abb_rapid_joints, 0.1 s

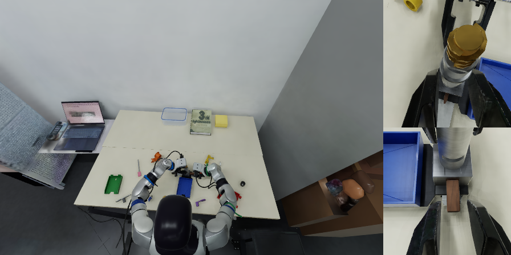R joints -59 -34 47 39 20 8 61, 350 -50 27, 9 70 -70, 99 -12 1, 23. L joints -67 34 -50 25 -26 30 -56, 353 1 75, 10 -70 -71, -99 -14 -1, 24. Camera -48 -63 1021, 62 3 -79, 2 -100 -2
T_ROB_R: MoveAbsJ [-58.5,-34.2,47.1,39.1,19.9,8.0,61.5], vmax, fine, tool0;
T_ROB_R: g_MoveTo 22.6;
T_ROB_L: MoveAbsJ [-66.8,34.0,-49.5,25.3,-26.0,30.3,-55.8], vmax, fine, tool0;
T_ROB_L: g_MoveTo 23.8;

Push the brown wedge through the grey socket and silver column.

T_ROB_R: MoveAbsJ [-58.0,-40.0,45.5,31.7,21.7,11.7,63.8], vmax, fine, tool0;
T_ROB_R: g_MoveTo 22.5;
T_ROB_L: g_MoveTo 0.0;
